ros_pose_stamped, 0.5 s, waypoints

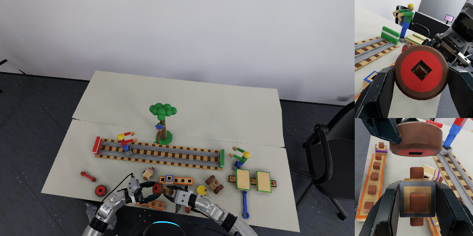R 234 22 108, 27 92 -27, 95 -21 25, 31. L 234 66 133, 35 -94 -3, -88 -34 34, 51. Camera 49 -21 1073, 49 3 -87, 9 -100 1
right_pose: {position: {x: 0.2344, y: 0.0220, z: 0.1077}, orientation: {x: -0.572, y: -0.556, z: -0.527, w: 0.295}}
right_gripper: {position: 0.0310}
left_pose: {position: {x: 0.2344, y: 0.0658, z: 0.1334}, orientation: {x: 0.651, y: -0.301, z: 0.494, w: 0.492}}
left_gripper: {position: 0.0512}

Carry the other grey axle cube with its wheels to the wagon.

right_pose: {position: {x: 0.2324, y: 0.0230, z: 0.1087}, orientation: {x: -0.570, y: -0.556, z: -0.526, w: 0.298}}
right_gripper: {position: 0.0000}
left_pose: {position: {x: 0.2336, y: 0.0646, z: 0.1323}, orientation: {x: 0.649, y: -0.298, z: 0.496, w: 0.494}}
left_gripper: {position: 0.0099}
